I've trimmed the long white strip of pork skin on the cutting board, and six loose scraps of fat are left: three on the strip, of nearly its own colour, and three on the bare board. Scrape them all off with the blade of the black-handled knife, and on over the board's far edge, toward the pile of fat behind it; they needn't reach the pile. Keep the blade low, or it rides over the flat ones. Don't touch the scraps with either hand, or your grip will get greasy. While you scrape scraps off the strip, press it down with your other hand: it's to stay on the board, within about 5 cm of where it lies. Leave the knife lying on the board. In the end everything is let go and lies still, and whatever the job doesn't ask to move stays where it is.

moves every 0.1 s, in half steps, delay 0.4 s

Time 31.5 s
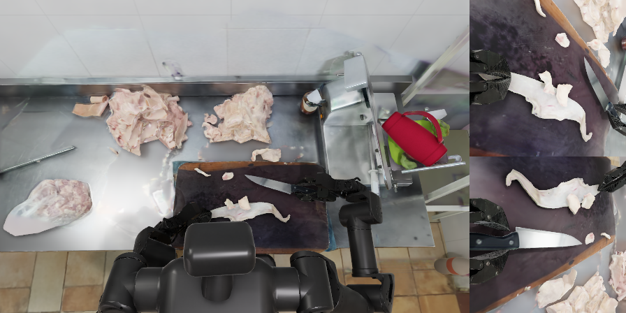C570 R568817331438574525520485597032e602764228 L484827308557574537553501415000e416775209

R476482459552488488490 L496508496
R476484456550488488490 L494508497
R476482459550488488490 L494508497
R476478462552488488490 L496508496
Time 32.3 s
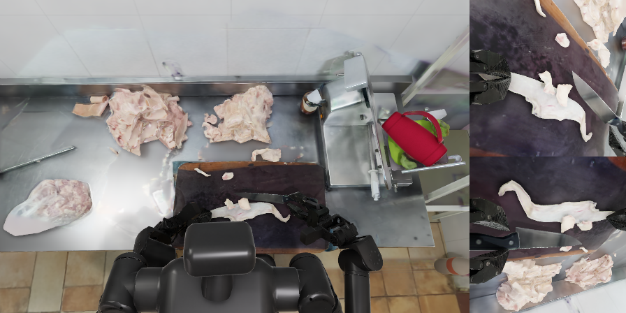C570 R557809318442552562495421561032e588761200 L484827308557574537553501415000e416775209

R483504472548488492490e470498484 L494508497
R481524463544484493490 L496508496
R487532476527490499490 L496508496
R492528494513496502490e524488499 L496508496
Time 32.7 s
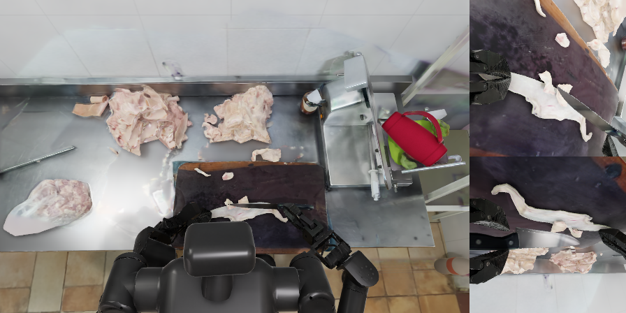C570 R553806312440532573483405527032e577763194 L484827308557574537553501415000e416775209

R497512503e531486497 L494508497
R493508493 L494508497
L496508496
L496508496
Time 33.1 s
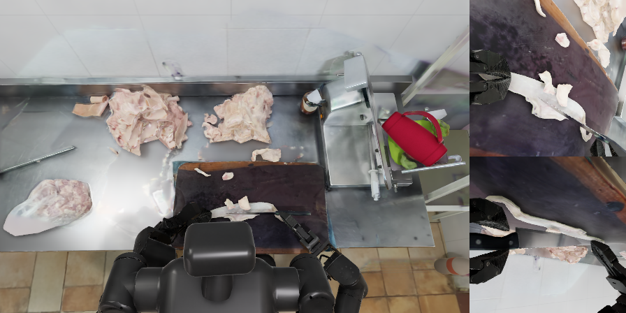C570 R551811308436518575479402505032e574762193 L484827308557574537553501415000e416775209

L496508496
L494508497
L494508497
L496508496
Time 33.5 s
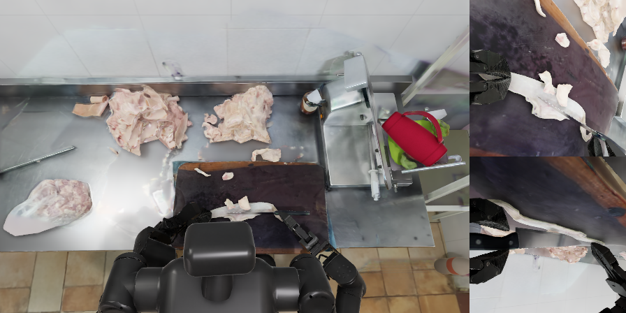C570 R550812307435518574479402505032e577762193 L484827308557574537553501415000e416775209

L496508496
L496508496
L494508497
L494508497
L496508496
R501506507 L496508496
R500514514 L496508496
R500512528 L494508497
R501504538500504500490e530502519 L494508497
R501498547e534500520 L496508496
R495506541499502499490 L496508496
R494504548 L496508496
R492500552 L496508496
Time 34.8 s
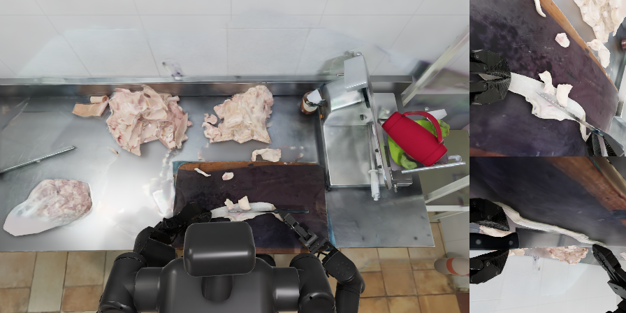C570 R551814312436517575480402505032e578763196 L484827308557574537553501415000e416775209

R492500552e521514533 L494508497
R492502552e524510533 L494508497
R494504531 L496508496
R498502513 L496508496
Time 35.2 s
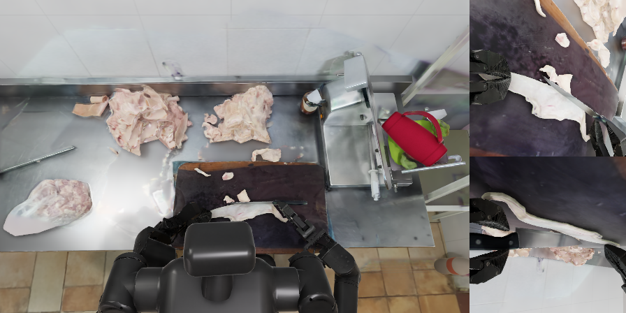C570 R549815320437518575479402507032e582765200 L484827308557574537553501415000e416775209

R503502503 L496508496
R503502503 L496508496
R503502503 L496508496
R503502503 L494508497
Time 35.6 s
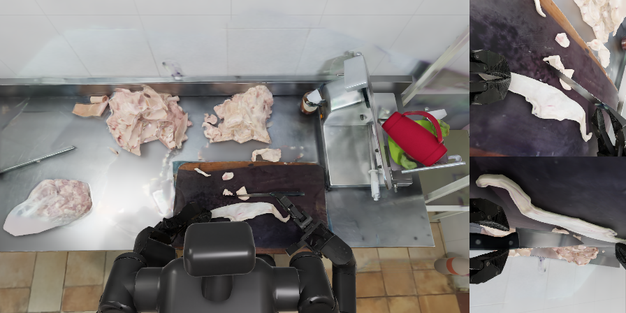C570 R548815326437518575479402506032e584767205 L484827308557574537553501415000e416775209

R503502503 L494508497
R503502503 L496508496
L496508496
L496508496
L494508497
L494508497
L496508496
R499498484501504501490 L496508496
R496494467503506500490 L496508496
R493500462 L494508497
R490504470e509478477 L496508496
R493508484e517486492 L496508496
R492514489499498504490 L496508496
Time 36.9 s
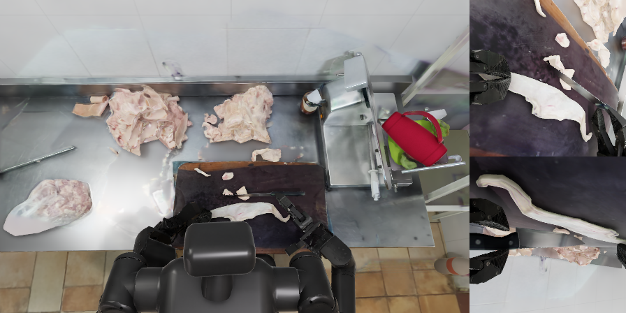C570 R548814324439517577479402505032e583766203 L484827308557574537553501415000e416775209

R491512506499502504490 L496508496
R493508524499508501490 L494508497
R490502544500510500490 L494508497
R488496556501510501490e501518527 L496508496
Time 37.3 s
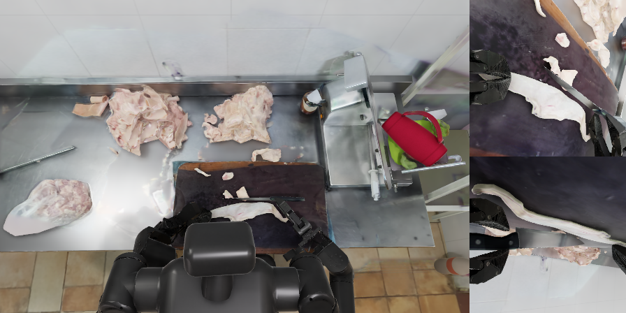C570 R547816321440516578480402505032e583765200 L484827308557574537553501415000e416775209

R488494568e515520541 L496508496
R484496566 L496508496
R487492572501500501490 L496508496
R488492573 L494508497
